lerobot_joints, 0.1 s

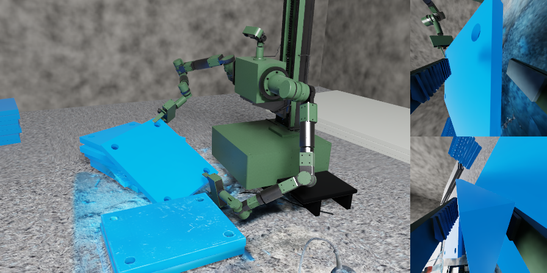R joints -22 39 -3 -125 3 53 138, 528 -263 312, 83 35 -44, -13 -64 -76, 53. L joints 75 63 -39 -64 36 -58 27, 358 157 97, 13 -99 -5, -20 3 -98, 83. Camera 938 1742 965, -32 -88 -34, -94 34 0
{"right_j1.pos": -21.6, "right_j2.pos": 38.8, "right_j3.pos": -3.5, "right_j4.pos": -124.9, "right_j5.pos": 2.9, "right_j6.pos": 52.9, "right_j7.pos": 138.1, "right_grip.pos": 62, "left_j1.pos": 75.2, "left_j2.pos": 62.9, "left_j3.pos": -38.7, "left_j4.pos": -63.8, "left_j5.pos": 35.9, "left_j6.pos": -57.5, "left_j7.pos": 26.7, "left_grip.pos": 97}

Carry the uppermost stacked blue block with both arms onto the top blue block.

{"right_j1.pos": -20.8, "right_j2.pos": 39.4, "right_j3.pos": -3.1, "right_j4.pos": -125.4, "right_j5.pos": 4.6, "right_j6.pos": 54.2, "right_j7.pos": 138.1, "right_grip.pos": 13, "left_j1.pos": 75.2, "left_j2.pos": 62.9, "left_j3.pos": -38.7, "left_j4.pos": -63.8, "left_j5.pos": 35.9, "left_j6.pos": -57.5, "left_j7.pos": 26.7, "left_grip.pos": 96}
